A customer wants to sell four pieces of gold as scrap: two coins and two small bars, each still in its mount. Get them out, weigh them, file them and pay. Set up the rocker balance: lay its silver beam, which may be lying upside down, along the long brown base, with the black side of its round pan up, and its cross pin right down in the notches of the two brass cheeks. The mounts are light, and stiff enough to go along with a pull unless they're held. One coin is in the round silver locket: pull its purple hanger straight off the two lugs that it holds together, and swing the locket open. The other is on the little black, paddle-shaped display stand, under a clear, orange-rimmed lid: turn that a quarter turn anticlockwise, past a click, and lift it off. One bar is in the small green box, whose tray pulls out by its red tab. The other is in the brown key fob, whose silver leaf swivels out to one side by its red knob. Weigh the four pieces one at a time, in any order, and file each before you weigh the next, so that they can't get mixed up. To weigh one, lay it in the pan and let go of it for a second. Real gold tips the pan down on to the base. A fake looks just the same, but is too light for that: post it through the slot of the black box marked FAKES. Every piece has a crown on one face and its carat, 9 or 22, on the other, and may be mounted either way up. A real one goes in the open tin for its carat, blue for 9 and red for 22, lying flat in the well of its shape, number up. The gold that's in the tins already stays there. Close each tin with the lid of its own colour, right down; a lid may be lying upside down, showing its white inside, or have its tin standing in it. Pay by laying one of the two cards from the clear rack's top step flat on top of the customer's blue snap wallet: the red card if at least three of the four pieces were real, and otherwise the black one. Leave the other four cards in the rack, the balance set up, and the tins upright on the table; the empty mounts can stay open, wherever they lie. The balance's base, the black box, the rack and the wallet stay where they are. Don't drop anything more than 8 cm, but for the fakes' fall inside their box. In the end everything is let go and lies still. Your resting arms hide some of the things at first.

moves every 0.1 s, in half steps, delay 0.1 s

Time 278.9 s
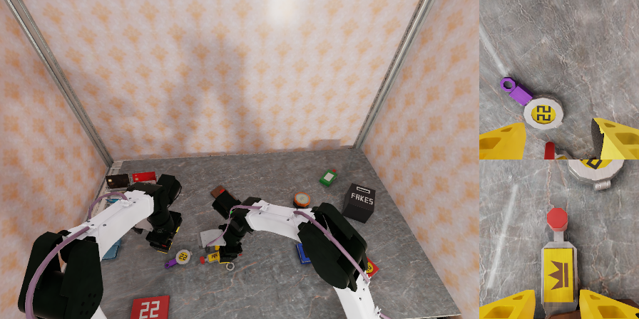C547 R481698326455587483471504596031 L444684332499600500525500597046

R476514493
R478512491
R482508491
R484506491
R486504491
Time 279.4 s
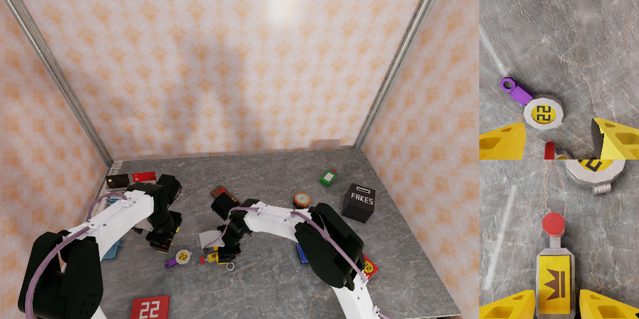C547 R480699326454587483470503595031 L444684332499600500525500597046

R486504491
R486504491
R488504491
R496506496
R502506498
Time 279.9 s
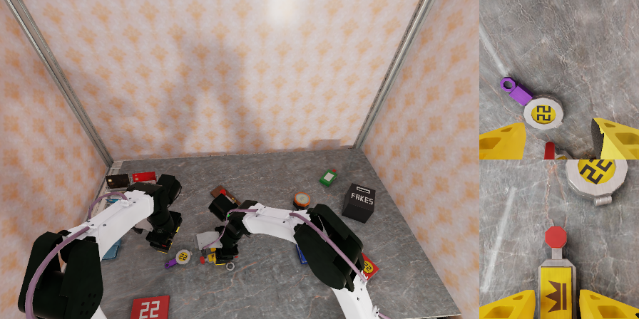C547 R477698325452587484470501595031 L444684332499600500525500597046

R506508500
R508508498
R508508498
R506506498
R504504500
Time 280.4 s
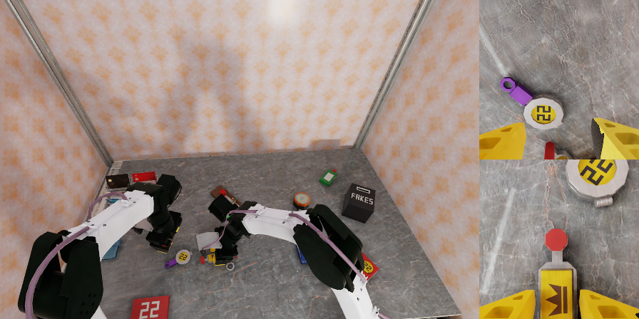C547 R477699325453587484470501595031 L444684332499600500525500597046

R504502500
R504502500
hold
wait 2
R500500500498500500485
R502500500498500500485
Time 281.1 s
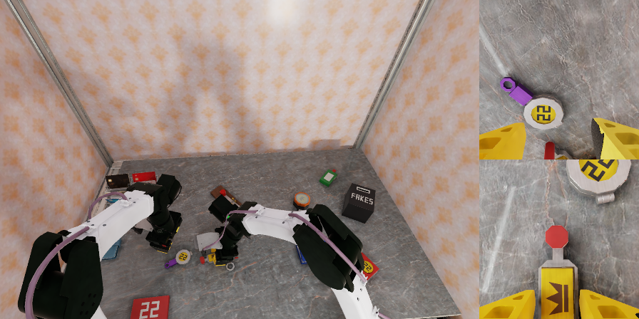C547 R478699325453587484470501595024 L444684332499600500525500597046

R502500500498500500492
R502500498498500500495
R502500498498500500495
R502500498498500500495
R502500498498500500505
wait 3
R500494498
R500486498
R500478498
R500470498
R500460498
R500452498
R504430508500502500500
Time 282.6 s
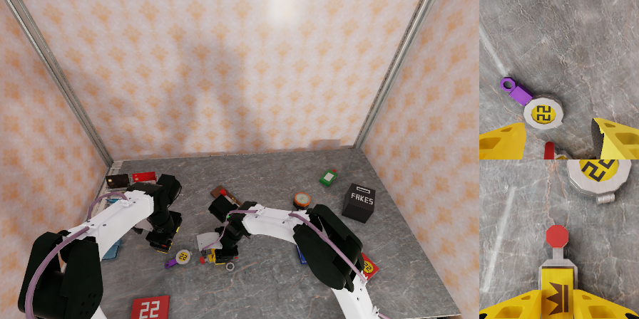C547 R478699324454587484470502595022 L444684332499600500525500597046

R503410520502504502500
R514402547504516504500
R529406571504526504500
R536414578504532502500
R538416584506534502500
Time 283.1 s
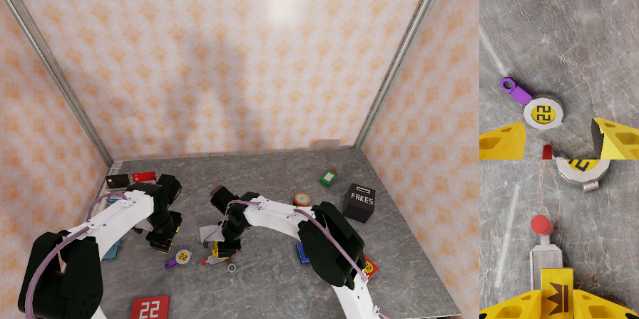C547 R483694330457588483480509598022 L444684332499600500525500597046

R536418584508534502500
R536424580510534500500
R542430586510536498500
R544436588510536498500
R542440586508534498500
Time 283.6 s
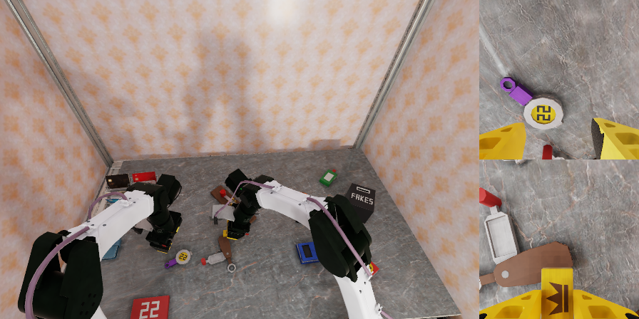C547 R491688344456590491501510599022 L444684332499600500525500597046

R544450586508536496500
R540462578506534494500
R537478570502530494500
R526486549502522494500
R524490543502518494500
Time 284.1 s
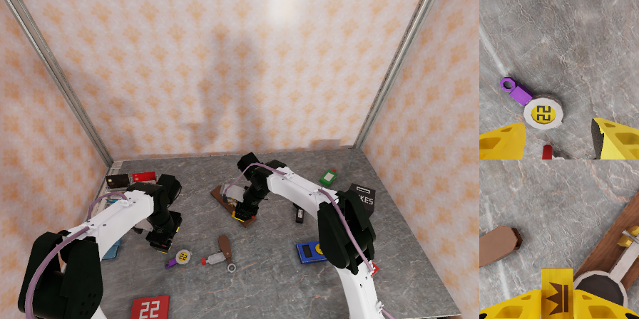C547 R499684357458591500520509598022 L444684332499600500525500597046

R520488539504516496500
R518486543506516498500
R518486543508516498500
R514484541508514498500
R508486536508510498500
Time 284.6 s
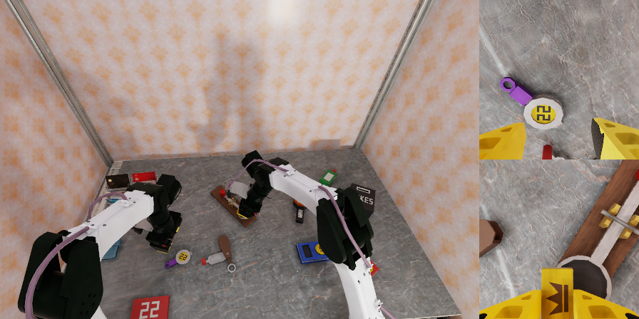C547 R502686360460592501527511596022 L444684332499600500525500597046

R502490532510506500500
R503496526510504500500
R503498524510504500500
R505496522508504500500
R505496522508504500500
R505496522508504500500
R505496522508504500500
R503496522508504500500
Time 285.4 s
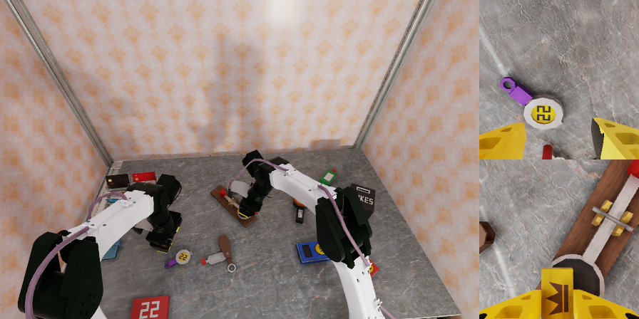C547 R502686361460592502529511595022 L444684332499600500525500597046

R503496520508504500500
R501496514506502500500
R500498508
R498498504
hold
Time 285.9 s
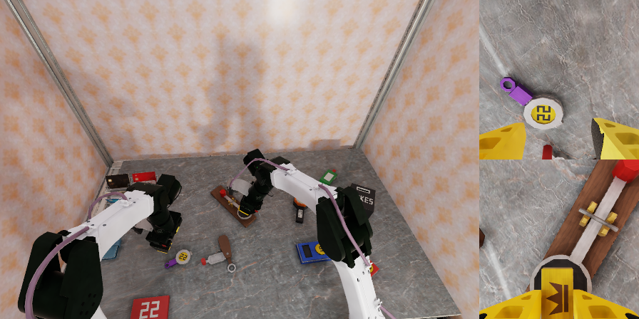C547 R503686363460592505530508595022 L444684332499600500525500597046

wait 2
R500508500500500498500
R502516498
R502518498500502498500
R502522496
R502522496
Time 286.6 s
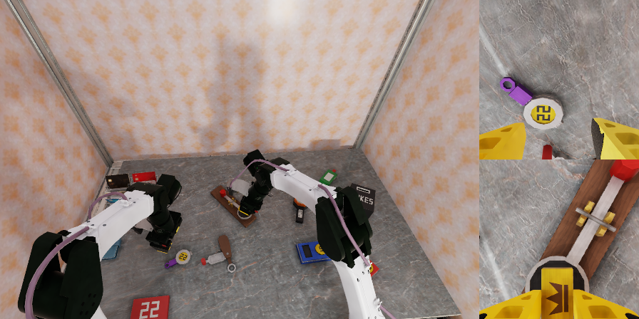C547 R503688364461592506531507595022 L444684332499600500525500597046

R500522496
R500522496
R500522496
R500518496
R500514496
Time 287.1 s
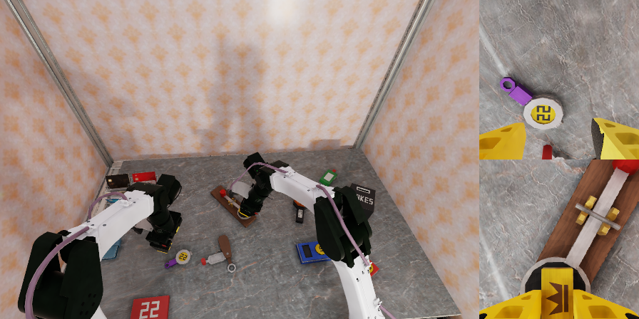C547 R503691364461592506531507595022 L444684332499600500525500597046

R500510494
R500508494
R502508494
R502508494
R502506494
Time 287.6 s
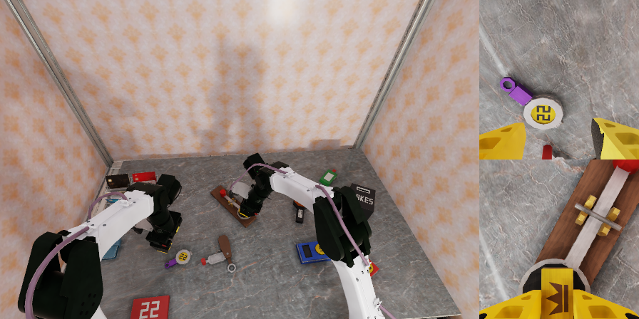C547 R503691364461592506531507595022 L444684332499600500525500597046

R500504496
hold
hold
hold
R498500498500500500514
R500500498500500500510
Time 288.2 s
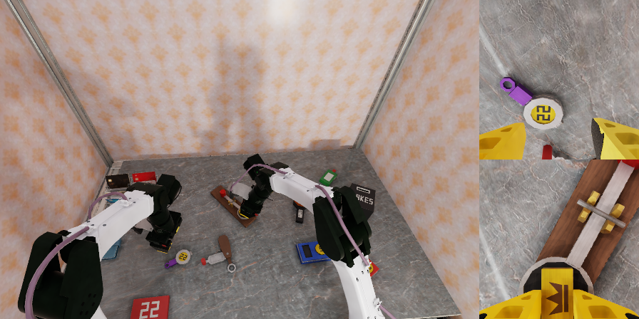C547 R503692364461592506531507595026 L444684332499600500525500597046

R500500498500500500505
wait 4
R500484500
R500468500
R500458500
R500446502
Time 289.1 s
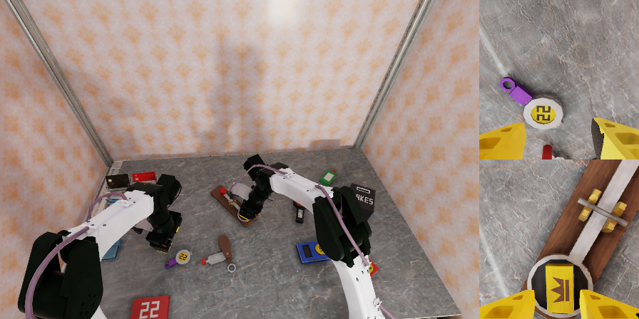C547 R504692363462592505531508595031 L444684332499600500525500597046

R498446504
R498454502
R500464500
R500466500
R500466502
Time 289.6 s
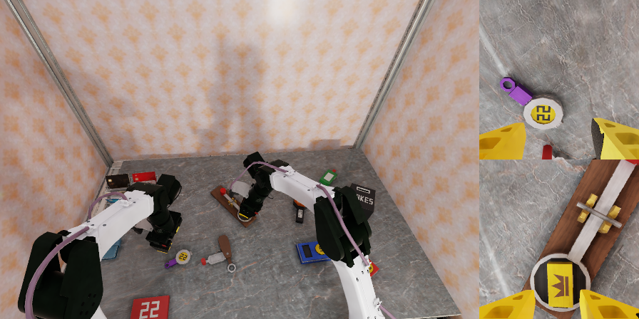C547 R504690363462592505531508595031 L444684332499600500525500597046

R498466504
R498468504
R498474502
R500482500
R500484500
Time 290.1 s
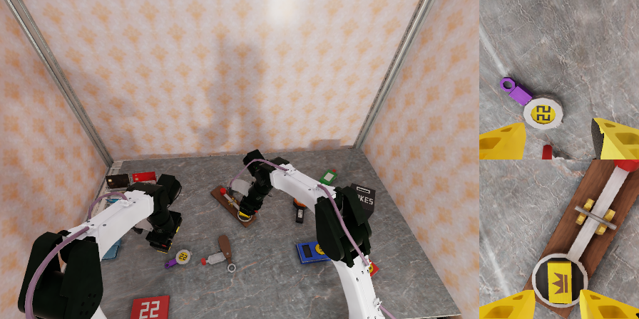C547 R503687364462592505531508595031 L444684332499600500525500597046

R500484502
R498486502
R498488504
R498494502
hold
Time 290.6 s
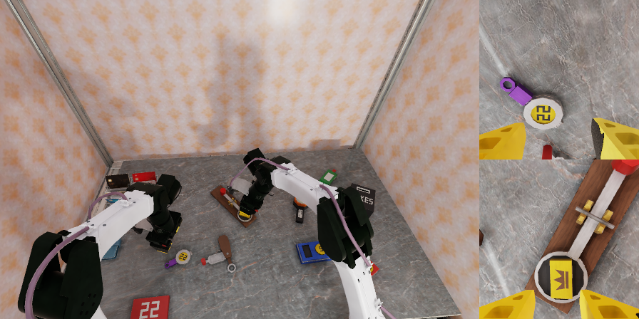C547 R503685364461592506531507595031 L444684332499600500525500597046

hold
hold
R504516498505498488504
R508528496509498476505
R508538494509498472500
R502546490509496470500
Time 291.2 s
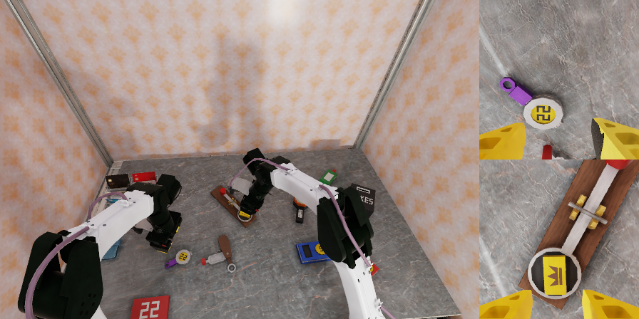C547 R505686364468594510532501595036 L444684332499600500525500597046

R502542490505498478500
R502548492501498484500
R504552494496500490500
R502554494496500492500
R498560494494500494500
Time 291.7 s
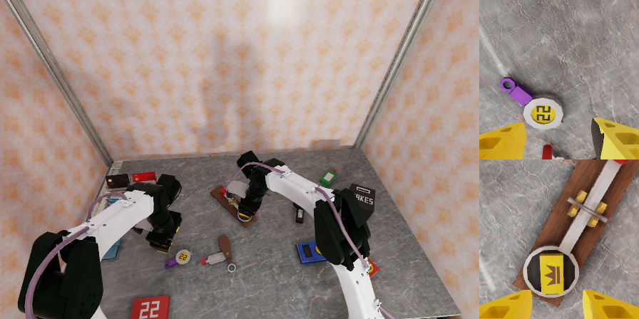C547 R505687364474596514531495595036 L444684332499600500525500597046

R496564494494498494500
R494564492492498494500
R494570490492498494500
R494574490492498494500
R494574490492498494500
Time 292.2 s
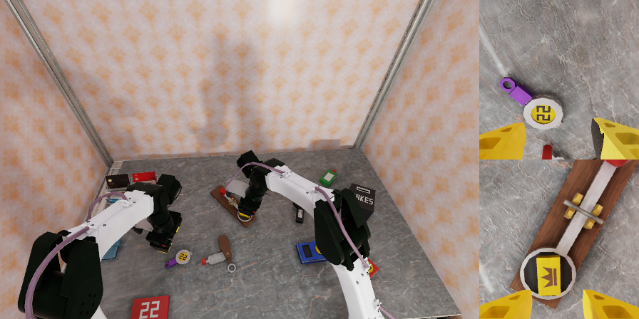C547 R504687365473595515532494595036 L444684332499600500525500597046

R497574488490498494500
R497572486490498492500
R499572486490498492500
R499572484490498492500
R499572484488498491500
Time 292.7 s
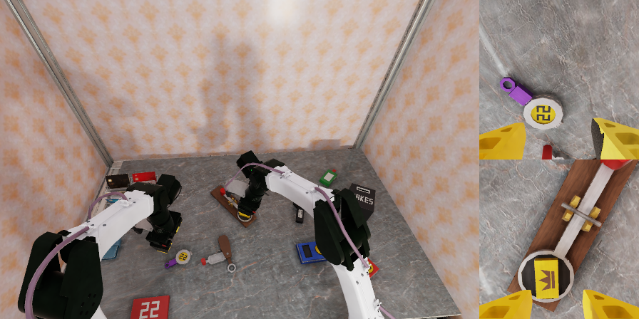C547 R504688366473595516531493595036 L444684332499600500525500597046

R499564486490498494500
R500542492494498496500
R500514498
R498496504
R498492504
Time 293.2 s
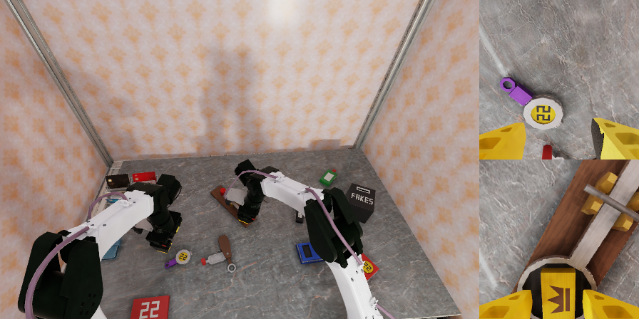C547 R504697363476597511530497595036 L444684332499600500525500597046

R500494502
R500494500
R500494500
R500494500
R500494500
R500494500
R500494500
R500494500
R500494500500500500480
R500494500500500500480
R500494500500500500489
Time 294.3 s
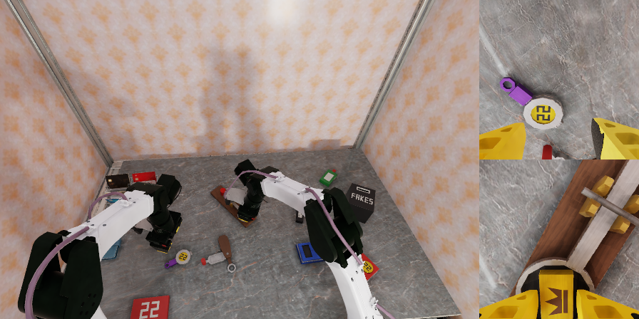C547 R504697364476596511531496595022 L444684332499600500525500597046

R500496500500500500495
R500496500500500500495
R500496500500500500495
R500496500500500500505
R500494502
R498494502
R498494502
R498496502
R498496502
hold
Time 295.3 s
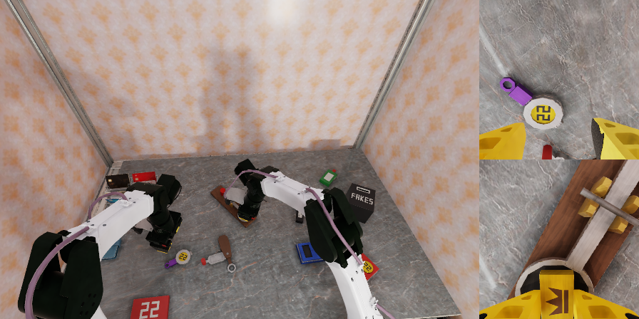C547 R504696364476596511531496595022 L444684332499600500525500597046

hold
hold
R500492502 L519492513508508490511
R500486502 L539484526517516479511
R500478502 L556476537526522469506
R500474500 L570470541532528463500
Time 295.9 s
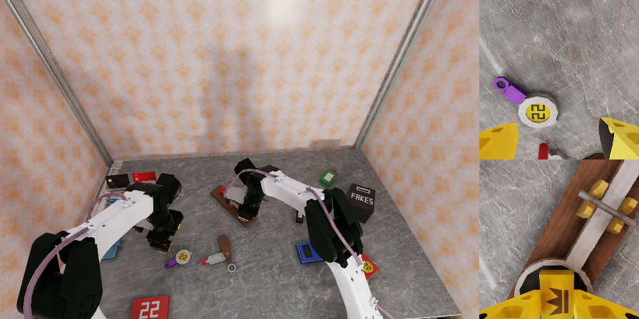C547 R504695364476596512531496595022 L446682335504600506528493596056

R502472498 L576470542532530459500
R502470496 L580472542532532459500
R506456498502500504500 L584472542532534457500
R510444498506502510500 L586470544534536458500
R516436503513504523500 L588464544536538456500
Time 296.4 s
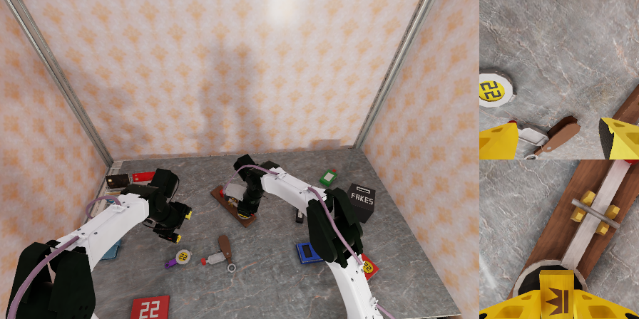C547 R503691365476596512531496595022 L456678341526594521537470588056

R520428507520504537500 L590460544538538456500
R519434511524504547500 L592458544540538456500
R517440527529506553500 L592454544542538456500
R508444534533506558500 L594452545542538454500
R502440534535504560500 L594450547542538454500
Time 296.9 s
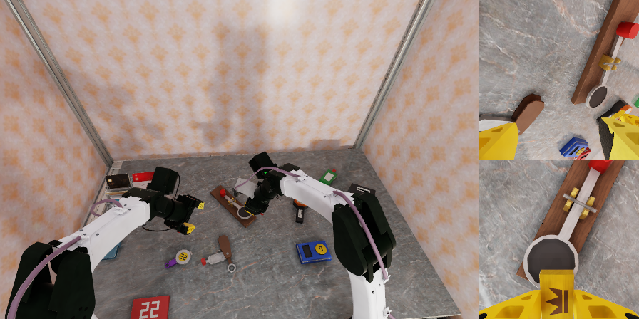C547 R509682363459588523535492593022 L467673349550581531541446574056

R498432536537502562500 L594452547542538454500
R498424538537504564500 L594458545542540454500
R500418538539504564500 L594468543540540456500
R502416534539504564500 L592474538538540456500
R504414532539502564500 L592470536540540456500
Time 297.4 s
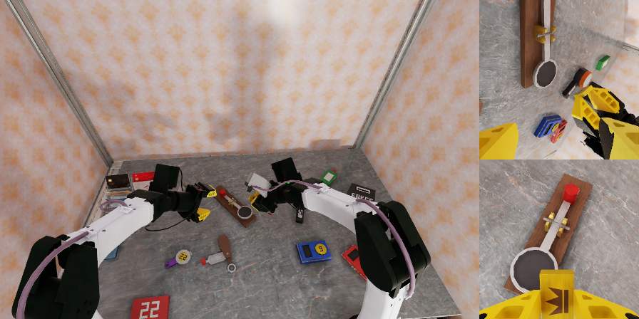C547 R512676366438568538543489590022 L479666357572559537535424554056

R507410530541502564500 L590464536542540456500
R509406528543502564500 L590460534542540456500
R511402525543500562500 L588456534542540454500
R513396523545500562500 L588446536544540454500
R515392521547500562500 L588434538546540452500
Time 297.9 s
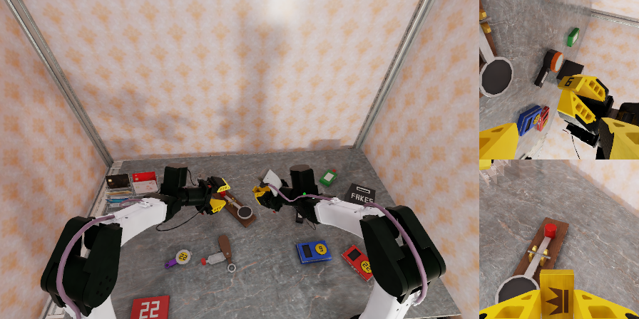C547 R515669371423540550551489585022 L491665364588536532525409535056

R517396515547500562500 L588424538550540452500
R519408511543500558500 L583426532550538454500
R516436505534498544500 L563440517540532464500
R518454501526498535500 L554448509535530470500
R518462497523498531500 L550454504533528472500
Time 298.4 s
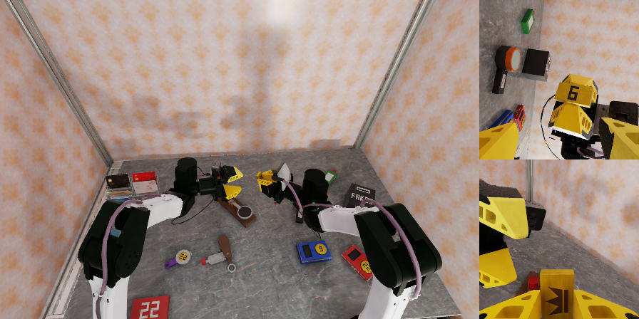C547 R516655375418506557556488582022 L502658372597511524507401515056

R520470497521500527500 L548460504533526474500
R522482495515500523500 L546472500529524477500
R520488493511500519500 L536480494523520483500
R518494491509500512500 L530480493521518485500
R518502491508500508500 L528482491521518487500
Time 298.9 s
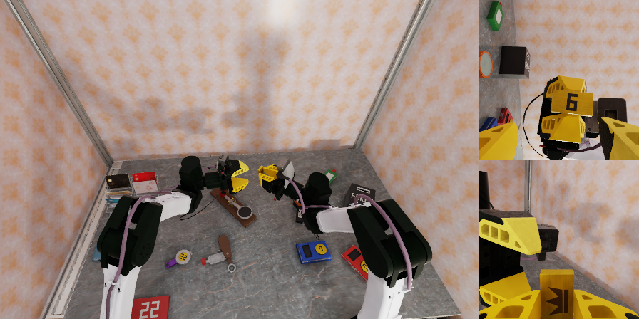C547 R517650376419492557558488581022 L507654375599498517497400505056

R516510491504500506500 L530486493521518487500
R516514491 L532494494521518489500
R516518493 L532498494519516489500
R514512495 L527500489514514491500
R508500496 L523502487512512495500
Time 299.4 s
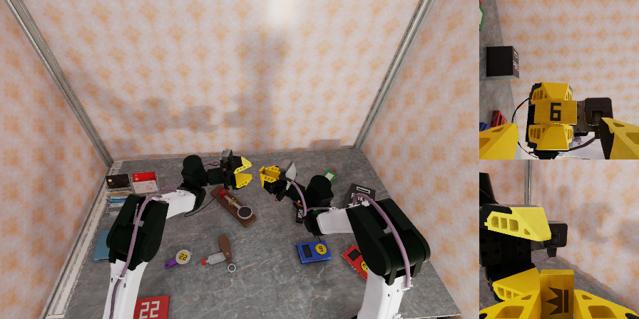C547 R519652375419491558559490580022 L510651377599491512491400499056

R502490494506498502500 L519504487512510497500
R500490496 L517504487512510497500
R500496498 L517506489512510497500
L517506489512510497500
L515508489508508498500
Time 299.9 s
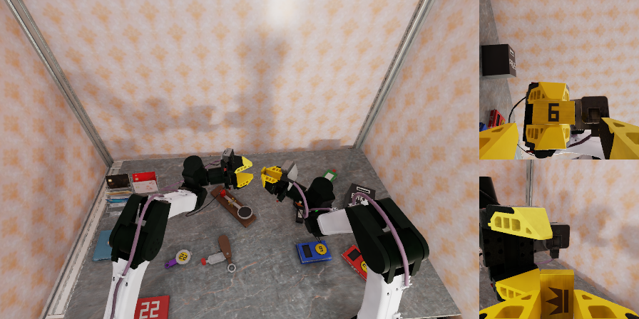C547 R519650375418488557558488581022 L511651376599489509490401496056

R500504502 L508506490504504498500
R500504502 L504500496
R500504502
R500504502 L498504502
L498504504
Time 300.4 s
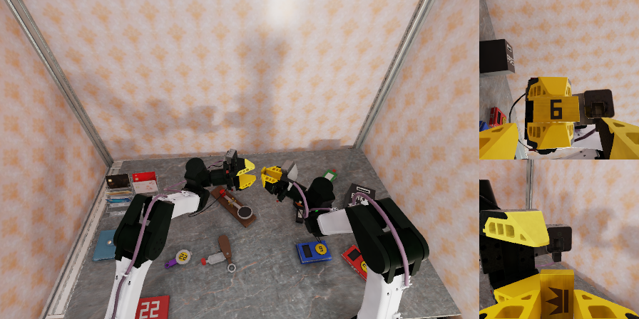C547 R519650375418488557558488581022 L512651375599488506489401494056

L498504504
L500502502
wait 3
L508500504500500502500
L514502507
L518502509500502502500
L522506507
L524508503
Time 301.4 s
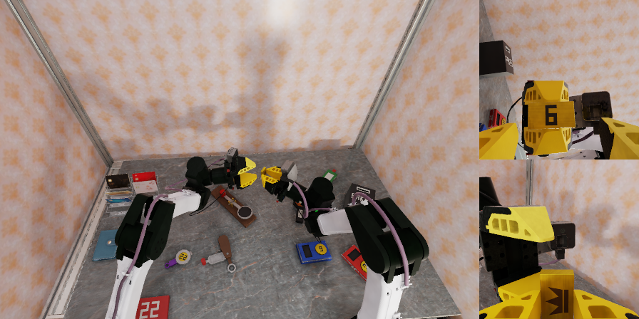C547 R519651375418489557558489581022 L514650376599488505488401493056

L520510503
L520508503
L518506505
L514506507
L510506506
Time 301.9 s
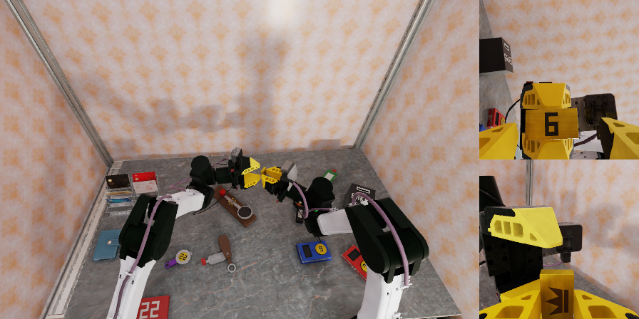C547 R519651375418489557558489581022 L517650375599488503489401493056

L506508508
L504508508
L504508508
L504508508
L504506508
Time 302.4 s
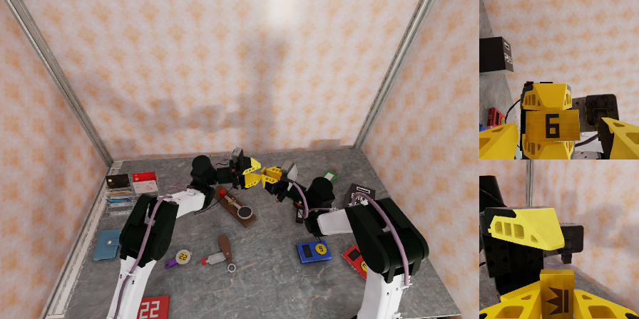C547 R519651375418489557558489581022 L517651375599489504489401494056

L504504506
L504500504
hold
hold
hold
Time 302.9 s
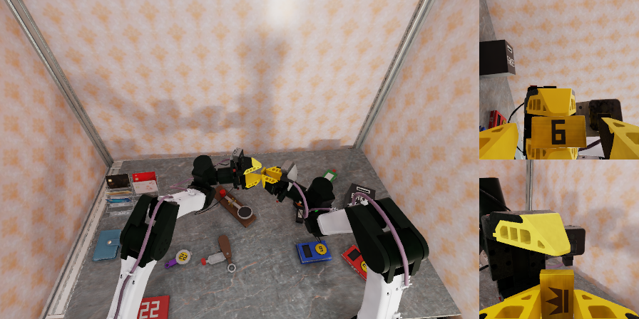C547 R519651375418489557558489581022 L518651376599489505490401494056

hold
L502498496
L504500494
L506500492
L506500490
L504500492
L500500494
L498500496
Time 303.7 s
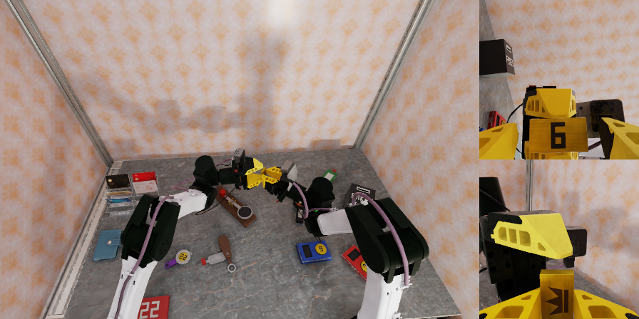C547 R519651375418489557558489581022 L519651375599489505489401494056

L498500496
L498500496
L498500496
L498500496
L498500496
L498500496
L498500496
L498496496
L498492498
L498490498
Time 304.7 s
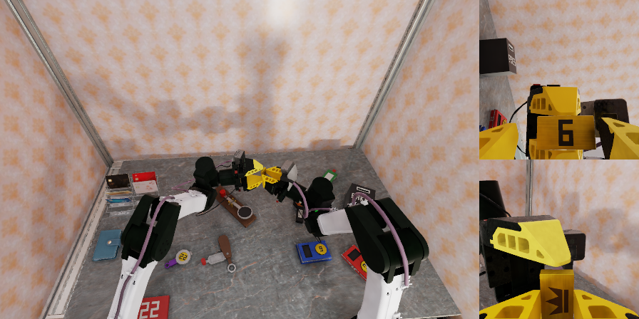C547 R519651375418489557558489581022 L519653375599490505490401495056

L498490498
L498490498
L500484498
L500480496
L500480496
L500480496
L500480496
L500480496
L500480498504500498478
L500486498502500498478
L500494500502500500488
L500496500502500500495
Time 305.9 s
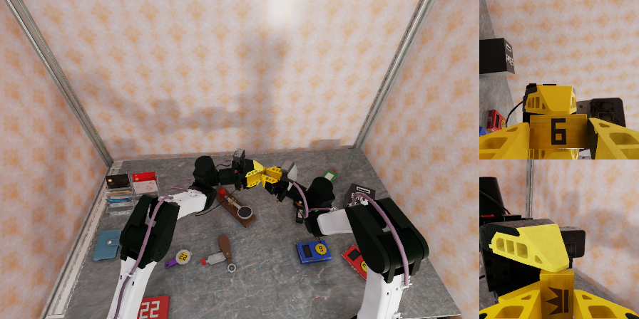C547 R519651375418489557558488581022 L519651375599489505490401494039

L500496500500500500495
L500496500500500500495
L500496500500500500505
L500496500
L500496500
L500496500
L500496500
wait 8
R500502500500502500515
R500502500500502500515
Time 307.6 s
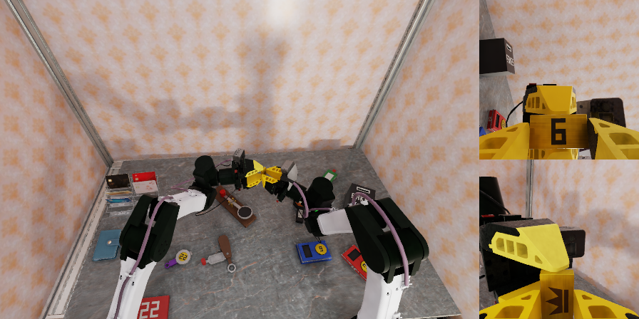C547 R519651375418489557558488581026 L519651375599490505490401494039

R512504491500502500510
R527506483 L500506502
R545510470 L494520494504502504500
R564506461 L487528485510504508500
R579488474506504500500 L495536476517508513500
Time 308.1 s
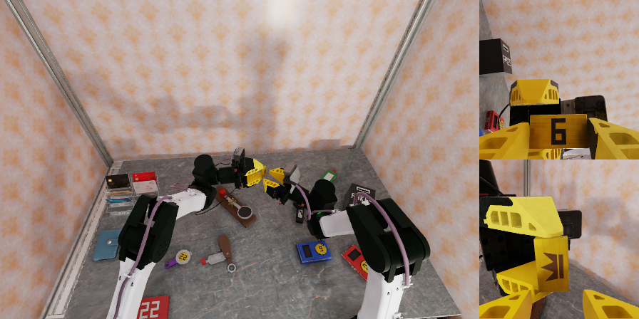C547 R525656373420493559560492580036 L519649374599490505490401492039

R583466488512508503500 L506540466525512519500
R578454498516508503500 L512538465529514519500
R574456504514510503500 L520540457529516521500
R574462510510510502500 L526546451529518523500
R573464514510510502500 L526552451527518523500
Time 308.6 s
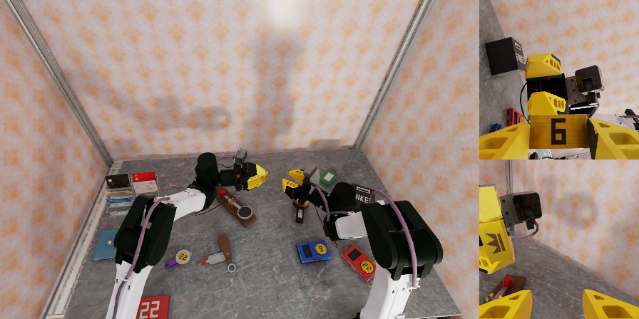C547 R541656376425493566567491574036 L522652370600499502499403476039

R575462520510512502500 L527558447531520526500
R575462528510512502500 L527560447533522528500
R555466521510508502500 L520548457527518523500
R551476520506508502500 L524542457531518524500
R549488520502508502500 L528534457539518524500
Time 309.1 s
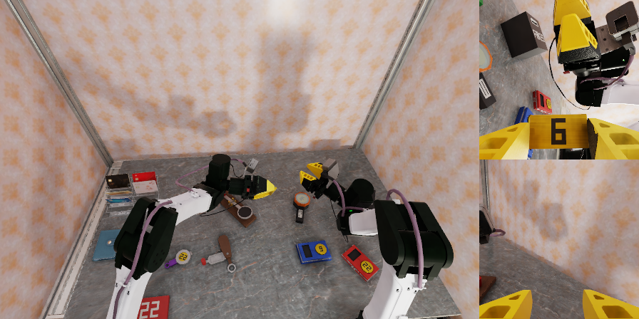C547 R555652381432490573573488567036 L527662362599515493511408461039

R547492520500508502500 L532532455545520526500
R545496518500506504500 L536532450547522526500
R525500511 L535536448547522528500
R512502507 L532542449547520528500
L530542451547520528500
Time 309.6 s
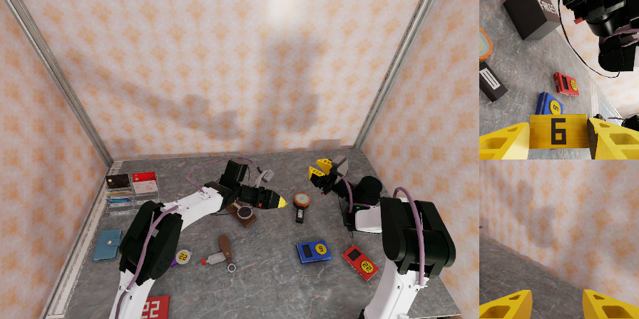C547 R562652385435489576576488563036 L536669352593534489521425437039

R502494500 L530538455547520528500
R502494500 L532534457547520528500
R504494500 L532530459547520528500
R504496500 L532532459547520528500
R504496500 L532534459545520528500
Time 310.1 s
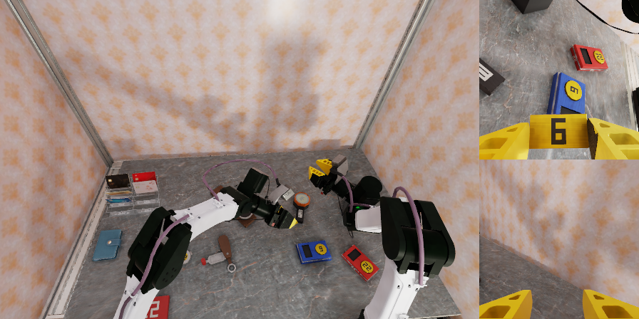C547 R562652385435489575576489564036 L543677342583554491524449417039

R502496500 L532534461545520526500
R500494498 L534534464545518526500
R500496498 L534534466545518526500
L531534471543516526500
L523526483533514520500
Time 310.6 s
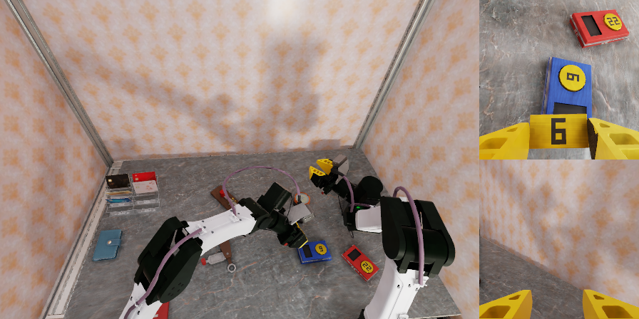C547 R563651385435488575576489564036 L551682332572569499520478405039

L516530491527510519500
L510536494521508517500
L510540494519508517500
L513542489515510517500
L510542490511510515500
